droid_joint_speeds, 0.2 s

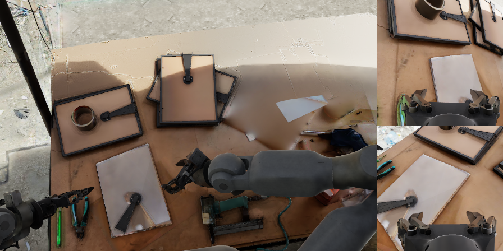R joints 42 37 -94 127 112 -27 21, 378 -17 101, 24 50 -83, 75 -64 -17, 89. L joints 140 -9 -87 -118 -113 39 -1, 368 263 112, 41 -56 -72, -10 -81 58, 88. Camera 103 -37 1207, 37 -6 -93, -15 -99 0

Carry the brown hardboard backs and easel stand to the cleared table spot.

done
